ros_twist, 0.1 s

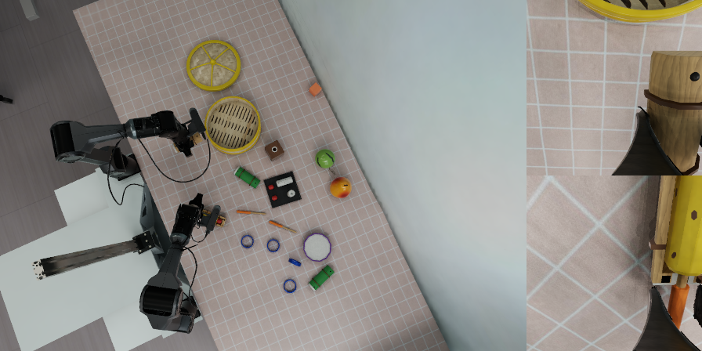R 174 22 29, -9 9 -99, -72 -70 1, 28. L 266 256 129, 2 -1 -100, 1 -100 1, 37. Camera 407 -88 1199, 5 11 -99, 91 -42 0

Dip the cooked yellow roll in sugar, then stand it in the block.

right_twist: {linear: {x: 0.000, y: 0.000, z: 0.000}, angular: {x: 0.00, y: 0.00, z: 0.00}}
right_gripper: {position: 0.027}
left_twist: {linear: {x: 0.000, y: 0.000, z: 0.000}, angular: {x: 0.00, y: 0.00, z: 0.00}}
left_gripper: {position: 0.031}
